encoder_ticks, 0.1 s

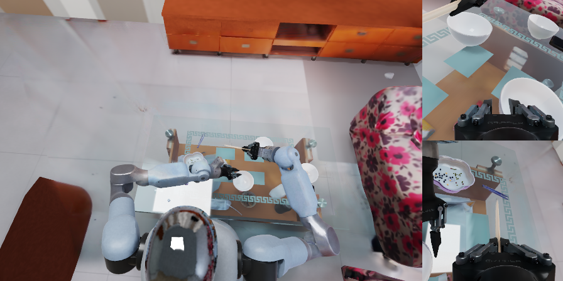R joints -39 37 12 102 -2 -14 -63, 516 -200 161, 41 55 -73, 90 -10 43, 5. L joints 7 -67 59 -94 -77 27 -13, 413 -204 44, 23 -73 -65, -83 -49 26, 29. Camera 46 -43 1226, 43 1 -90, 8 -100 2
1601,2466,2181,3209,2027,1891,1333,5,2128,1289,2717,973,1174,2356,1902,29

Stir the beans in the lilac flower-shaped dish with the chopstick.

1601,2466,2181,3209,2027,1891,1333,0,2123,1316,2713,940,1165,2362,1896,30
